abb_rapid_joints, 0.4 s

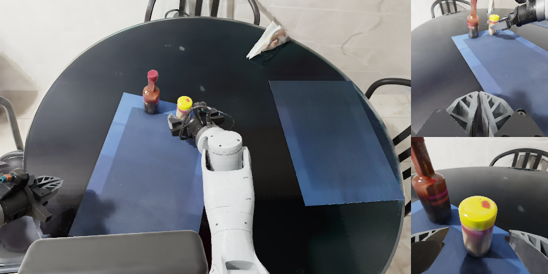R joints -74 -94 97 -73 -15 22 23, 617 -143 45, 85 26 -45, 29 -96 0, 78. L joints 110 -69 -100 -116 2 29 -50, 388 172 90, 62 -57 -54, -67 -74 0, 0. Camera -5 -20 863, 54 -17 -82, -10 -99 14
T_ROB_R: MoveAbsJ [-74.3,-93.8,96.6,-73.5,-15.0,21.8,22.6], vmax, fine, tool0;
T_ROB_R: g_MoveTo 78.4;
T_ROB_L: MoveAbsJ [110.3,-68.8,-100.4,-115.8,1.6,29.2,-50.4], vmax, fine, tool0;
T_ROB_L: g_MoveTo 0.0;

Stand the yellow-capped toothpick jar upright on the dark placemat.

T_ROB_R: MoveAbsJ [-69.7,-93.9,96.4,-67.2,-15.1,20.2,22.0], vmax, fine, tool0;
T_ROB_R: g_MoveTo 36.8;
